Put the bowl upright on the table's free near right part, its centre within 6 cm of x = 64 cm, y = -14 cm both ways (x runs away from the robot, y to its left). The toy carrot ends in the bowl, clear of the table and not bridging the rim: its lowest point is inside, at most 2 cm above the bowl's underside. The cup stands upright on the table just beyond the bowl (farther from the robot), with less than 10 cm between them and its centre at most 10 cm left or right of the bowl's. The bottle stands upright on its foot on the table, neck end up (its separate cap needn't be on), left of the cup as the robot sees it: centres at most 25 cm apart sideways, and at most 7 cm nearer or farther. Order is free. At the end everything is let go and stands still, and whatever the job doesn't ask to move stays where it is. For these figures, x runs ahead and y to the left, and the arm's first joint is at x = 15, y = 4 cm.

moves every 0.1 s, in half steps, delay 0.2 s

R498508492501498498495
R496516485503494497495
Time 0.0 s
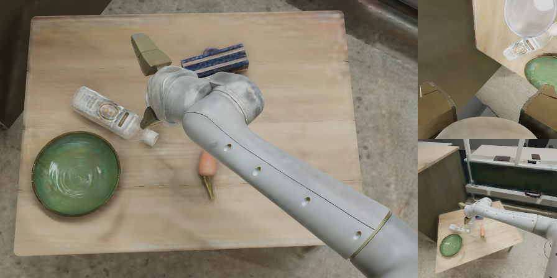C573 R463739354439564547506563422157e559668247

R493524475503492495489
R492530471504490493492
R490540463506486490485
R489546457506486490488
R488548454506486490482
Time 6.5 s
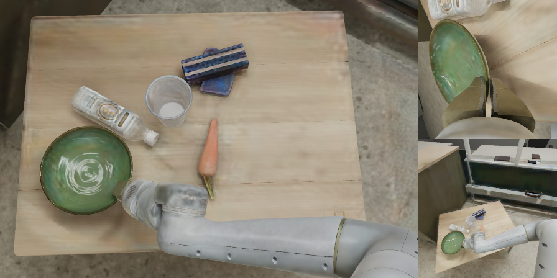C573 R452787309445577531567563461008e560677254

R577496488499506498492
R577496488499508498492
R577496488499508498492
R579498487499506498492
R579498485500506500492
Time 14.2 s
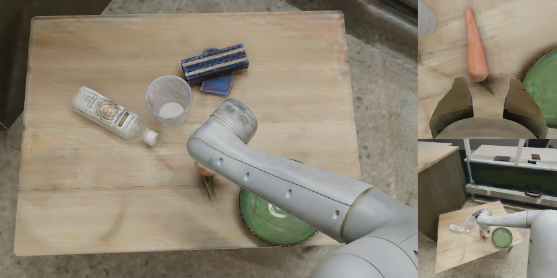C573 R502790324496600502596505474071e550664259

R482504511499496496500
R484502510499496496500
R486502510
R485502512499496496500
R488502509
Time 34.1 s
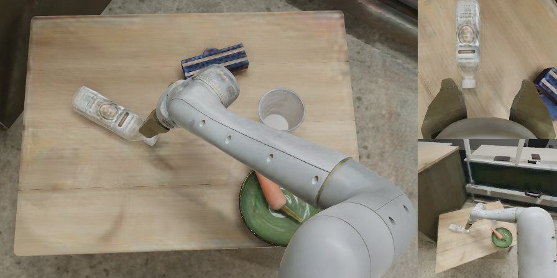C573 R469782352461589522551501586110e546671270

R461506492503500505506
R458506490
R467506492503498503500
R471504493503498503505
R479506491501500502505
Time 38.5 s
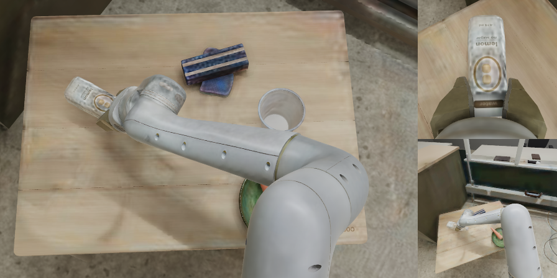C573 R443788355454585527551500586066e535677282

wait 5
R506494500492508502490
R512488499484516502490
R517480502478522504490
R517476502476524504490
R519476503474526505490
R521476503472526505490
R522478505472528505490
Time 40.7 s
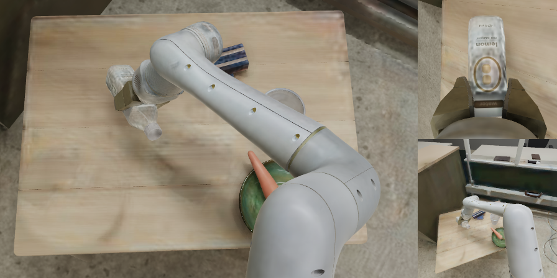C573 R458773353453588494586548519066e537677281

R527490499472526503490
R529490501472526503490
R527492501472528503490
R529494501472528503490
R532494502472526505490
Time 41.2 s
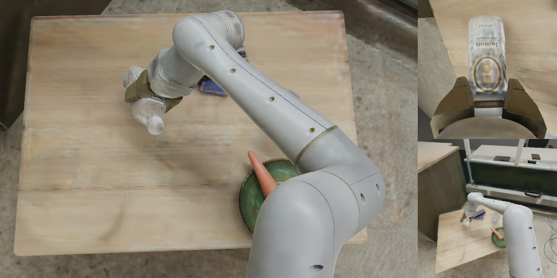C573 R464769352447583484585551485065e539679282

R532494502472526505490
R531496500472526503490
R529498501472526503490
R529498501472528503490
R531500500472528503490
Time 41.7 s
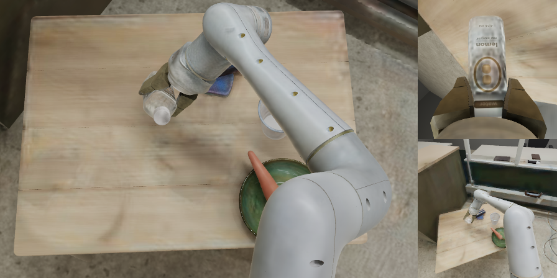C573 R471766352439576477575546453065e541683282

R531500500472526503490
R529502501472526503490
R529504499472526503490
R529508499472526505490
R527510499472528505490
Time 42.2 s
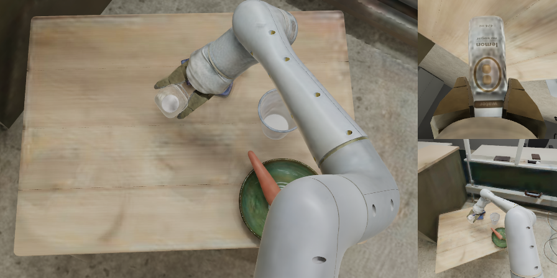C573 R478765352430567474559533426065e544687282

R527516499472528503490
R525520502472526503490
R523530502474526503490
R521536501474524503490
R516538500480518503490
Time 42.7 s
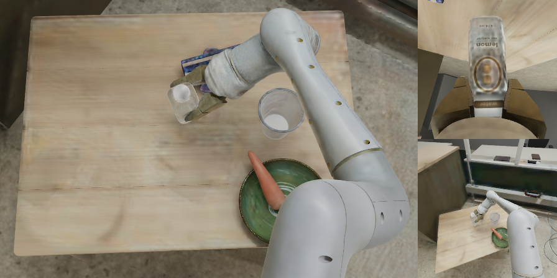C573 R484767351422558476537513408065e548692281

R510536499488510503490
R506530500492508502490
R505522503494506500490
R502518501
R501518502
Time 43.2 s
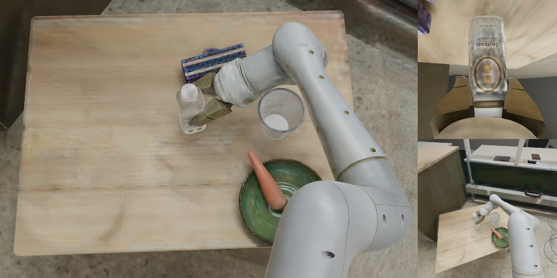C573 R487774351418553478526501403065e551697281

R500520500
R501520502
R499520502
R499514502
R498508501
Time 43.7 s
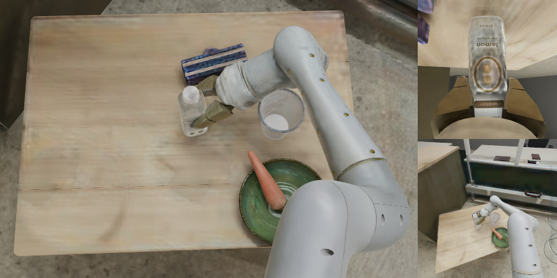C573 R487778351418553478525500403065e551699281

R499506502
R499504502
R499504502
R498504501
R498504501
hold
R498502501500500500540
R500502500500500500540
R500500500500500500540
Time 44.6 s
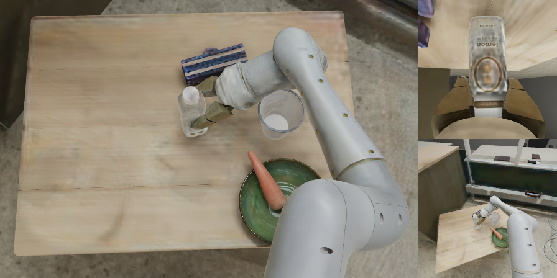C573 R487779351418553479525500403068e551700282

R500500500500500500520
R500500500500500500505
hold
hold
hold
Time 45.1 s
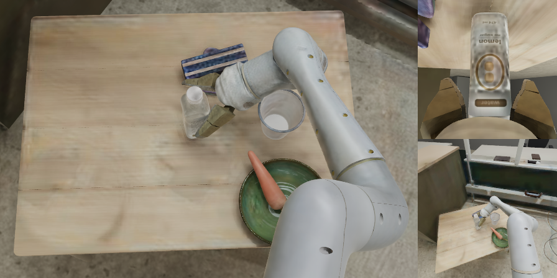C573 R487779351418553479525500403111e551700282

R516490504
R529480507
R544472511
R553466513
R556464514
R555464512
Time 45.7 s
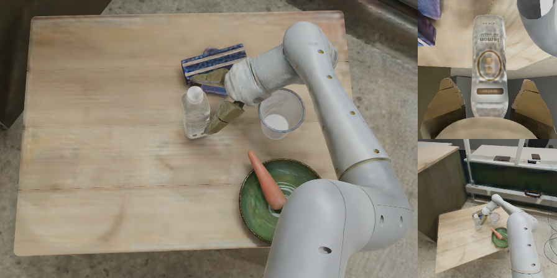C573 R493775353418553478526500403111e551700281

R546456502
R535448491
R521446484
R509452479
R502472485e502466485
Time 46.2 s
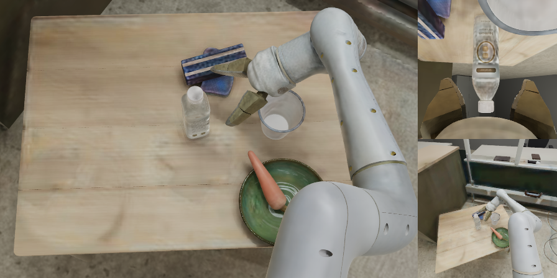C573 R503765353418553478525500403111e552698280

R503488495e498480494
hold
hold
hold
hold
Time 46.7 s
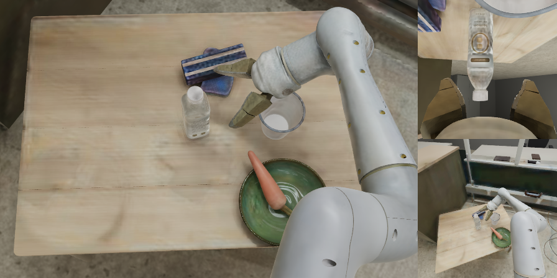C573 R504760351418553479525500403111e553692277

hold
hold
hold
hold
hold
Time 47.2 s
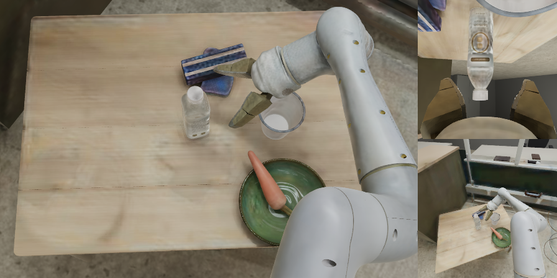C573 R504760351418553479525500403111e553692277

hold
hold
hold
hold
hold
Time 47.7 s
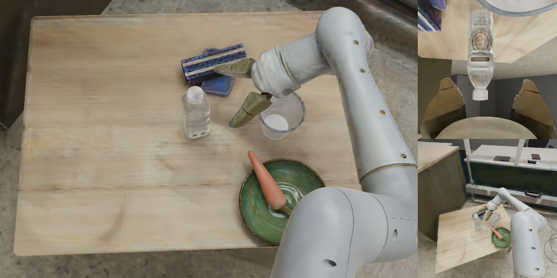C573 R504760351418553479525500403111e553692277

done
